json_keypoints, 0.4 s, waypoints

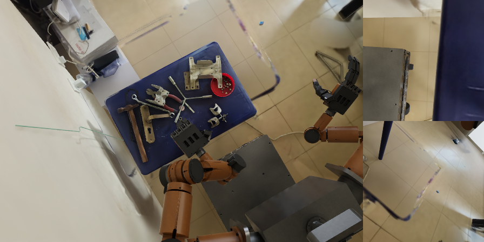R 332 -557 102, 78 -3 -63, 1 100 -4, 150, tips -94 -46 167, -184 -207 115, -160 -231 111, -37 -91 43, -19 -109 34. L 427 182 11, -5 -13 -99, 69 71 -13, 45, tips -94 75 148, -103 122 143, -80 137 135, -37 91 42, -18 109 35. Camera 376 268 1474, 9 -5 -99, -49 -87 0
{"right": {"points": [239.4, -553.1, 177.8, 331.7, -641.5, 105.1, 333.1, -471.6, 99.0], "thumb": [-94.1, -45.6, 167.1], "index": [-184.3, -207.0, 114.8], "middle": [-160.4, -231.0, 111.5], "ring": [-37.4, -90.5, 42.6], "little": [-19.0, -109.2, 34.5]}, "left": {"points": [433.3, 197.4, 129.5, 449.5, 204.7, 6.4, 404.9, 158.4, 14.9], "thumb": [-94.1, 75.0, 148.0], "index": [-103.1, 121.8, 143.4], "middle": [-79.5, 137.5, 134.8], "ring": [-37.1, 90.6, 42.4], "little": [-18.5, 109.1, 34.9]}}

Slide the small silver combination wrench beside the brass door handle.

{"right": {"index": [-184.3, -206.9, 114.9], "middle": [-160.1, -230.7, 111.8], "ring": [-37.6, -90.6, 42.4]}, "left": {"points": [415.5, 215.1, 128.1, 430.9, 221.9, 5.1, 387.0, 176.4, 13.6], "thumb": [-94.1, 74.5, 148.4], "index": [-102.6, 121.2, 143.2], "middle": [-79.2, 136.8, 134.4], "ring": [-37.3, 90.8, 42.0], "little": [-18.8, 109.3, 34.1]}}
